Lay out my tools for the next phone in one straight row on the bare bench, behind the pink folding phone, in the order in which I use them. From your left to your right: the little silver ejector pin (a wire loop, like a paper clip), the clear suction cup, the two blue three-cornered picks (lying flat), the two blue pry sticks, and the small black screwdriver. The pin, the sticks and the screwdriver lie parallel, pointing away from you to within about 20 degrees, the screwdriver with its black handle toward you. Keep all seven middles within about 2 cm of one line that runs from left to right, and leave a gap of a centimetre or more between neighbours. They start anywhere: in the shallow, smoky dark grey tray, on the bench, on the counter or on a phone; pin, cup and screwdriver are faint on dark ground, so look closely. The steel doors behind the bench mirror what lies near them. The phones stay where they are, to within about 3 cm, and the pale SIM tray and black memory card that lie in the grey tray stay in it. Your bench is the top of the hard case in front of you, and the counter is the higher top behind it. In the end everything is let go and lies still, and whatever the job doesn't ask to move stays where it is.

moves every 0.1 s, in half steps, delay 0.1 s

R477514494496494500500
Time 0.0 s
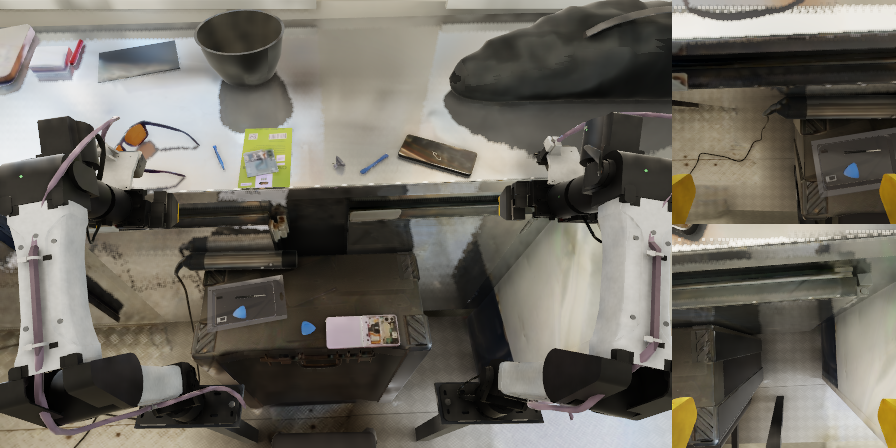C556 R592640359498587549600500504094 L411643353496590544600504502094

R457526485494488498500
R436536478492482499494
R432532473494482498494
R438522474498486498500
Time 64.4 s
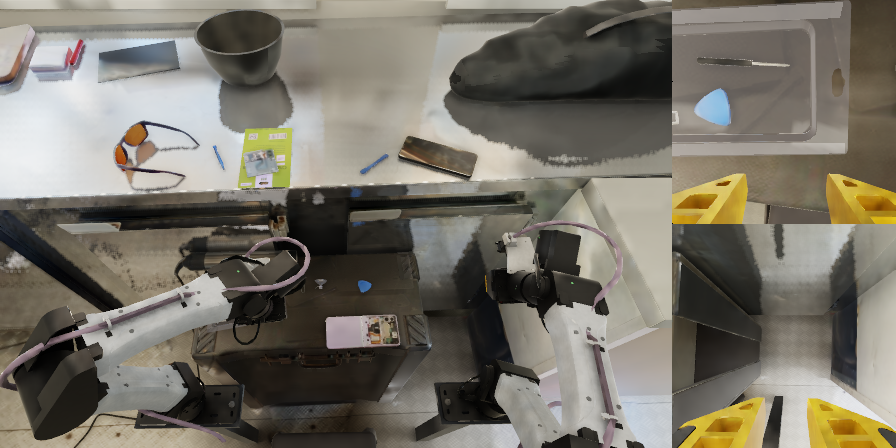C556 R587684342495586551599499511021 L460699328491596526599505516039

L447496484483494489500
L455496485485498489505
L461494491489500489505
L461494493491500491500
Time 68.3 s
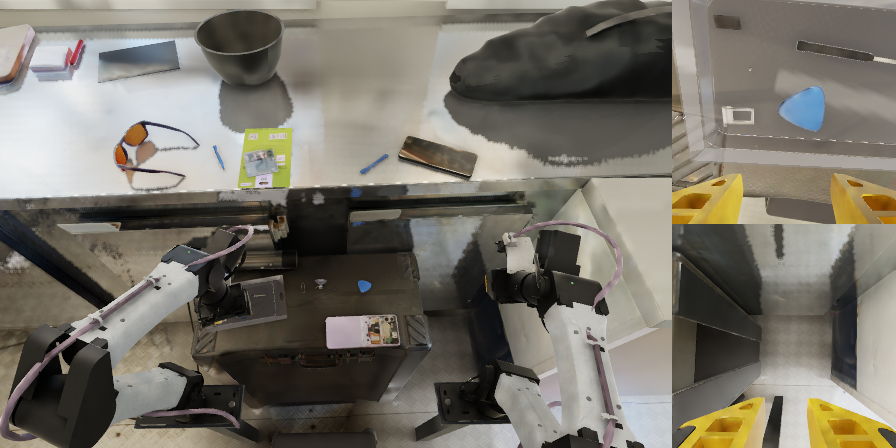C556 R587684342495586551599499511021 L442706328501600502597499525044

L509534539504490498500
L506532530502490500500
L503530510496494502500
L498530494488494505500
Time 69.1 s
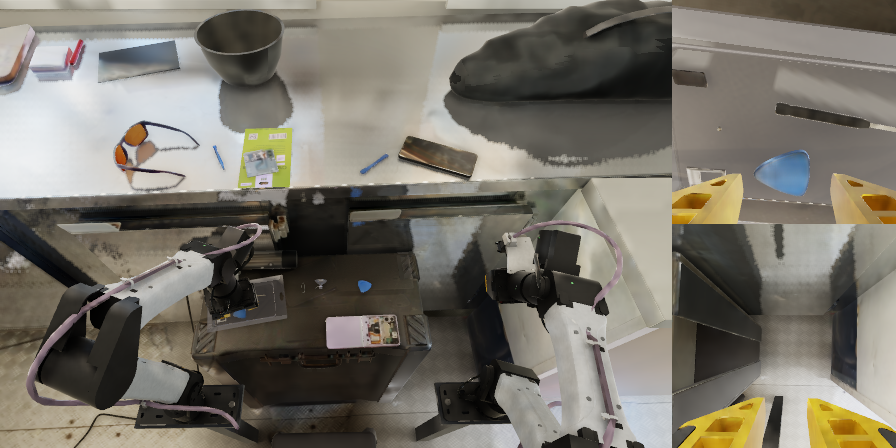C556 R587684342495586551599499511021 L443714334500600500596500529044

L497524488490498503500
L497520490490498503500
L497516492494498502500
L500512494
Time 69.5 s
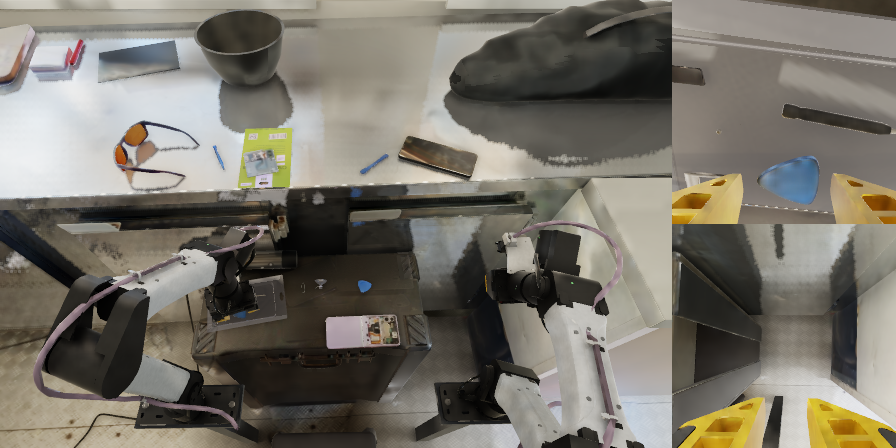C556 R587684342495586551599499511021 L443716333498600496596503529044

L500510496
L500510496
L500510496
L500510496
L500508496
L500508494
L500508496
L500508496
L498508496
L498508496
L500508496
L500508494498498500478
L500508496498498500478
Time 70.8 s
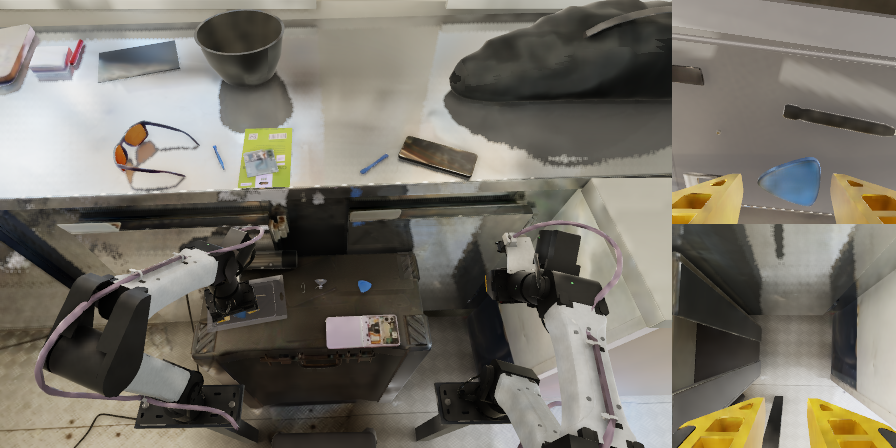C556 R587684342495586551599499511021 L443716333499600496596503529039

L495510490496498504490
L495508490496500502494
L495508490496500502494
L495508490496500502494
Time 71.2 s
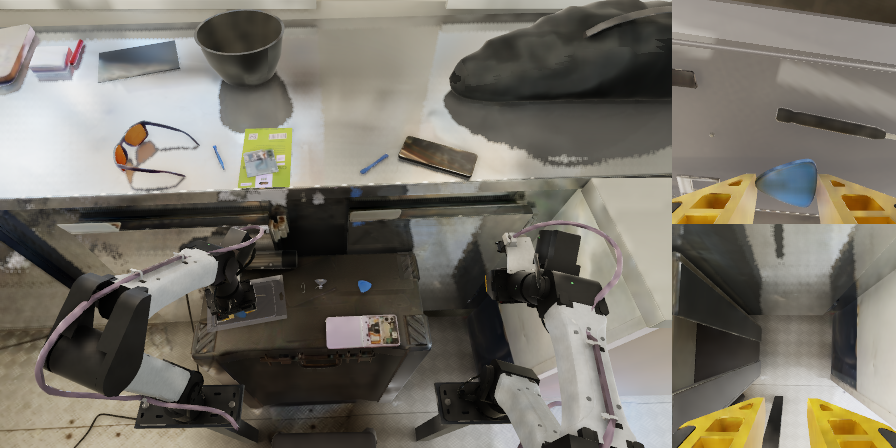C556 R587684342495586551599499511021 L443717333499600497595502530029

L498490500506500500504
L503470512516500495500
L498440498522500494500
L495412484524500492500
L495432482518500495500
L500464496512500495500
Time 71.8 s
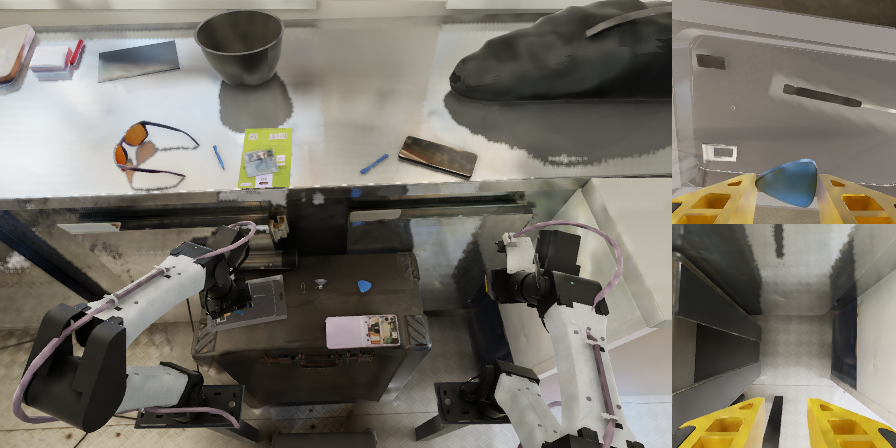C556 R587684342495586551599499511021 L443708332501600505595497530029

L502486502
L502490500
L502490500
L502490500
L502490500
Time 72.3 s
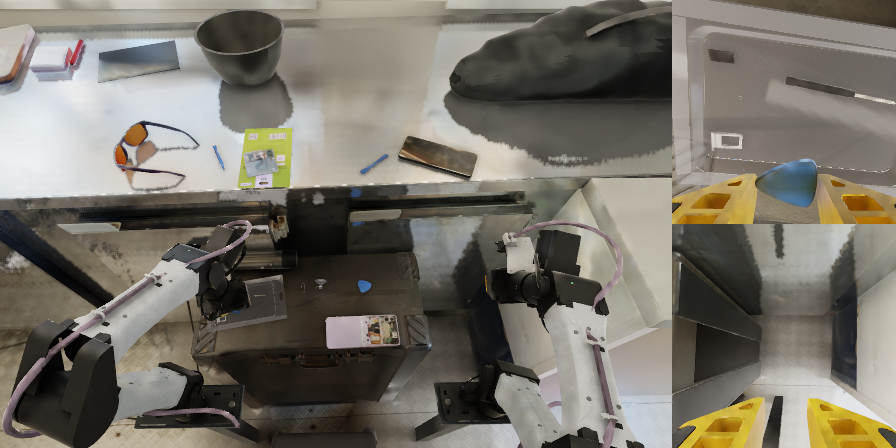C556 R587684342495586551599499511021 L442706332502600508595496531029

L502492502
L502494502
L502496502
L502496502
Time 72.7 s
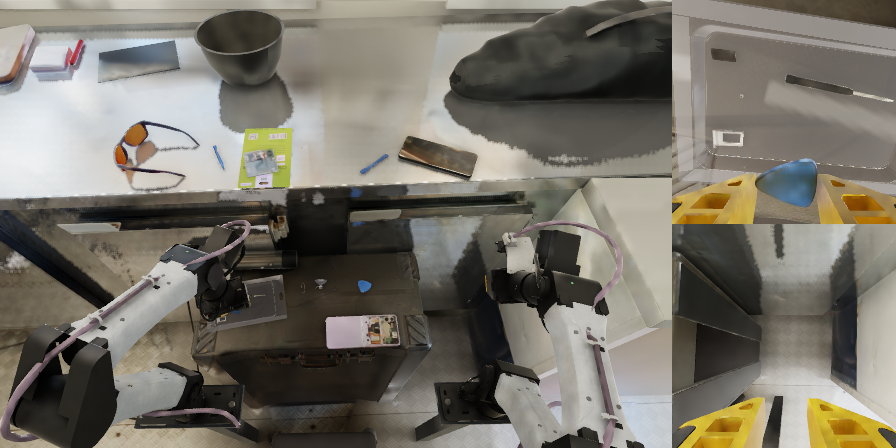C556 R587684342495586551599499511021 L442705332502600508595496531029

L502498502
L504498502
L504498502
L502498502
L502498502
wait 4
L512500505500508502500
L523500508500518502500
L539502511498530504500
L547506511496538506500
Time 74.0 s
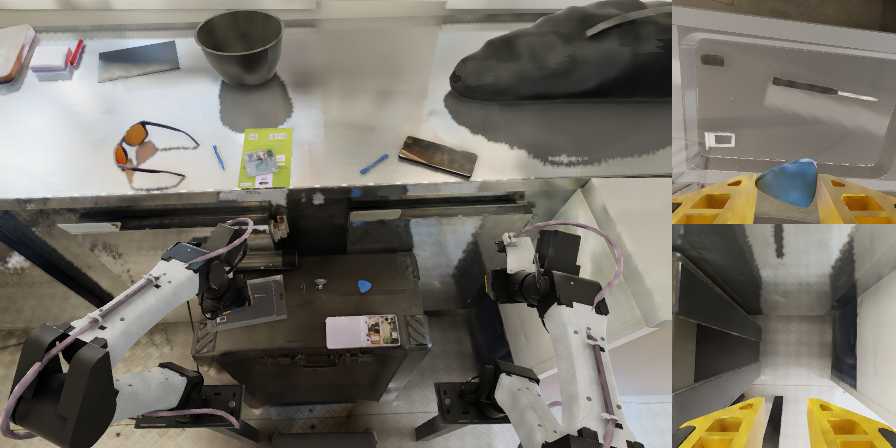C556 R587684342495586551599499511021 L445704333503600509596495526029

L555506514497544508500
L555506516497546508500
L555506518497548508500
L555508518499550508500
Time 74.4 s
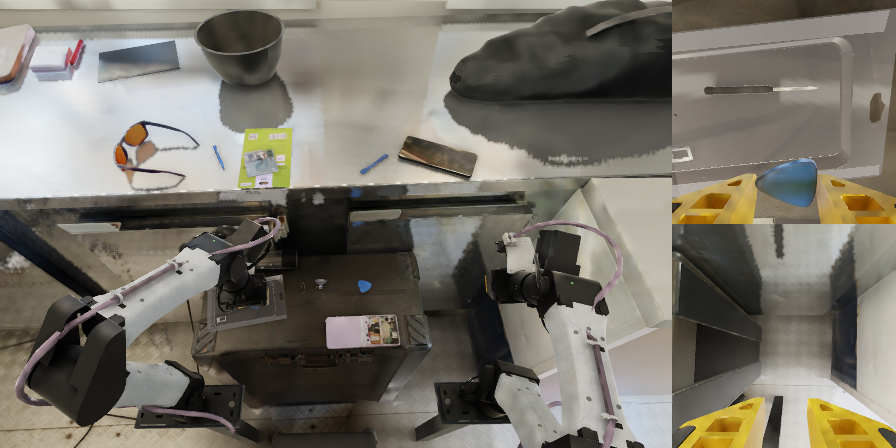C556 R587684342495586551599499511021 L454704335503600507600497505029

L555508516499552510500
L555510516499552510500
L555510516499552510500
L553510514497552510500
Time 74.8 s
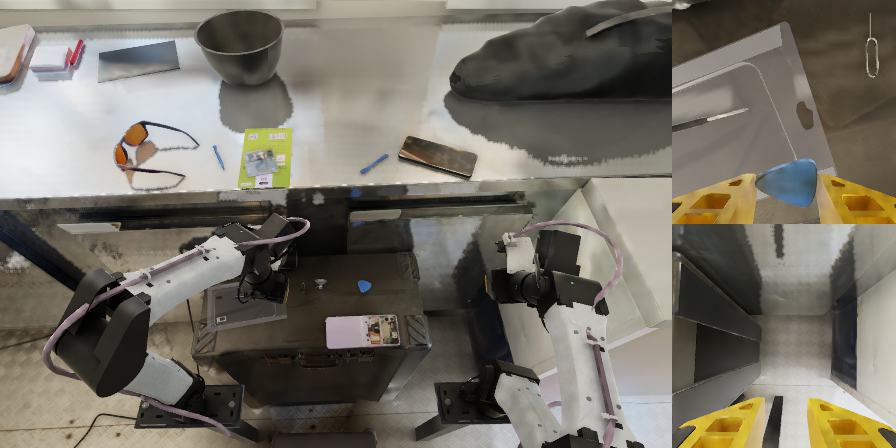C556 R587684342495586551599499511021 L465704338503600506598499479029

L551510514497552510500
L551510514497554510500
L553512512497554510500
L553512512497554510500
